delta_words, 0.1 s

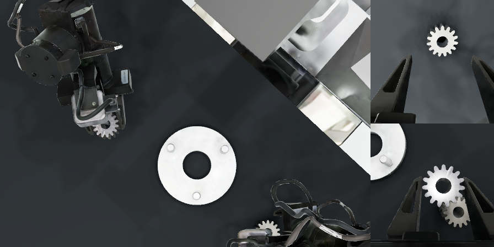R -125 759 114, 13 71 -69, -98 1 -18, 42. L 150 784 -61, -26 97 -1, -3 0 100, 62. Camera 855, 0 99 15, 100 0 0

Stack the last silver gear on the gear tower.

R left 2 away 1 tipaway 0 close 42 L down 2 tipaway 0 open 1
